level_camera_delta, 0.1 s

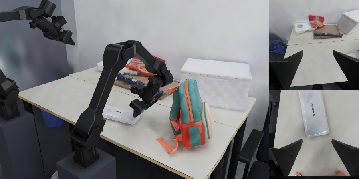R 26 541 987, -35 92 20, 55 3 84, 86. L -344 268 1235, 50 65 57, 74 2 -67, 86. Camera 601, 0 40 92, 100 0 0

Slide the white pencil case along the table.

R494507499501506501500 L503510500500506503501
